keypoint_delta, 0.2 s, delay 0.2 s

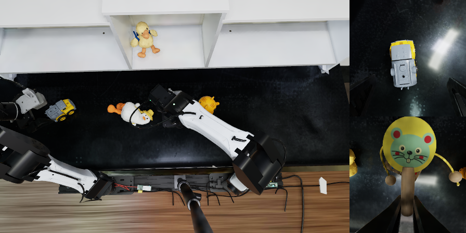R 18 792 189, 0 99 12, 99 -2 11, 14. L -469 755 211, 43 86 26, 51 0 -86, 91. Camera 870, 1 97 25, 100 -2 0

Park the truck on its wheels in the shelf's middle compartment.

R500500500514500502486500499 L471516490520487521499487517
